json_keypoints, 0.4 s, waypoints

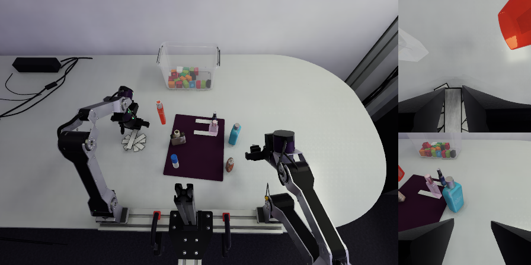R 225 -256 169, 70 11 -71, 16 -99 0, 50. L 381 270 38, 18 -2 -98, -19 -98 -2, 22. Camera -135 -35 884, 50 1 -86, 0 -100 -1
{"right": {"points": [141.6, -269.4, 254.4, 219.6, -221.6, 169.3, 230.8, -290.3, 169.5]}, "left": {"points": [359.8, 271.4, 156.1, 377.3, 248.7, 37.6, 385.5, 290.3, 38.4]}}

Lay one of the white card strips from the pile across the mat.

{"right": {"points": [141.7, -269.4, 254.5, 219.5, -221.2, 169.3, 230.8, -290.7, 169.5]}, "left": {"points": [317.8, 171.7, 242.1, 330.8, 153.2, 123.9, 342.9, 169.2, 124.4]}}
